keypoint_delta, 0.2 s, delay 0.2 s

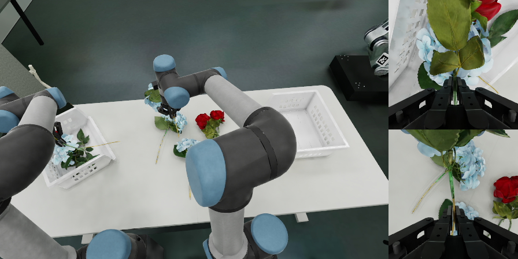R -114 775 615, 0 100 0, 90 0 45, 4. L -613 822 502, 32 94 -13, 38 -1 92, 6. Camera 976, -2 82 57, 100 2 0

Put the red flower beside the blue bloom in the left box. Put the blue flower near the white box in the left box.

R492501499503499502495499498 L500501500509499522490499478
